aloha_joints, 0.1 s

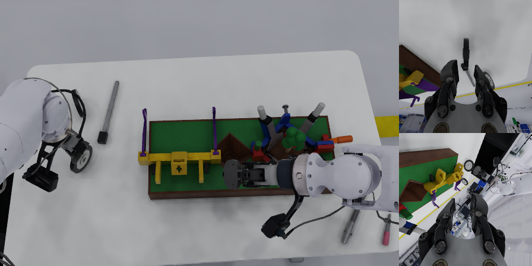R joints 21 -49 -50 -115 -117 10 -2, 381 -12 226, 21 82 -53, -25 57 79, 30. L joints -14 -57 60 -63 152 17 51, 505 357 103, 0 0 -100, 49 87 0, 33. Camera 139 72 1019, 39 -2 -92, -6 -100 0
[-0.244, -1.001, 1.042, -1.093, 2.644, 0.290, 0.886, 0.30, 0.370, -0.854, -0.878, -2.013, -2.039, 0.176, -0.039, 0.28]

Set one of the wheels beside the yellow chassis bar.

[-0.228, -1.008, 1.041, -1.082, 2.646, 0.291, 0.876, 0.31, 0.370, -0.854, -0.878, -2.013, -2.039, 0.176, -0.039, 0.28]
